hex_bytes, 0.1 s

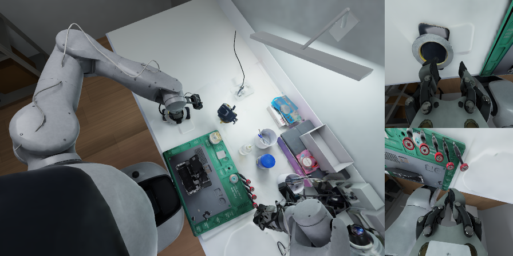R 233 727 -119, -30 95 -5, 61 15 -78, 0. L -72 843 297, 0 100 0, 30 0 -95, 44. Camera 911, 0 96 28, 100 0 0

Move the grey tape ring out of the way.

7FE8067FF7FA7FE803FFF7FF80581D800800800A35
